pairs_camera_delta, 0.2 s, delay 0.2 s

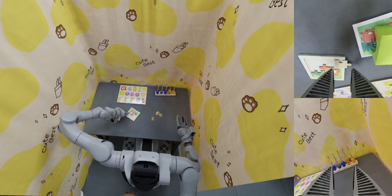R 283 163 1295, -8 -73 68, 90 23 37, 47. L -201 140 1510, 33 6 94, -83 -46 32, 40. Camera 1384, 2 -54 -84

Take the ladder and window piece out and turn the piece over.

R: position x=+0 y=+0 z=+0 grip=+1 | L: position x=-3 y=+5 z=+2 rotation rx=-0.2 ry=-0.4 rz=+0.0 grip=+1
